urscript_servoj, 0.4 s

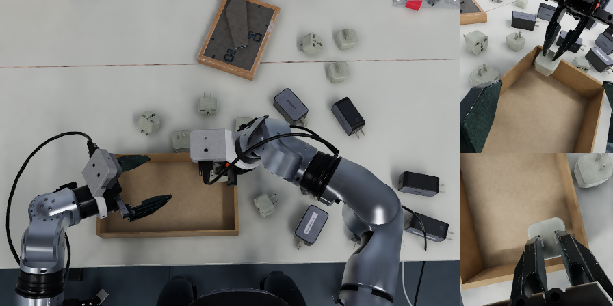R joints -86 -34 72 13 37 40 51, 306 26 78, -1 48 -88, 100 2 -1, 14. L joints -14 52 13 -15 -42 47 -60, 273 131 127, 39 -86 -32, -84 -48 26, 82. Camera 54 11 917, 31 -1 -95, -2 -100 0
servoj([-1.4970, -0.6016, 1.2508, 0.2347, 0.6516, 0.7004, 0.8911]) # right
rq_move(212) # right
servoj([-0.2488, 0.9056, 0.2213, -0.2705, -0.7398, 0.8148, -1.0510]) # left
rq_move(0) # left

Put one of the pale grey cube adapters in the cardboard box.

servoj([-1.4789, -0.5940, 1.2507, 0.2613, 0.6415, 0.6775, 0.8734]) # right
rq_move(255) # right
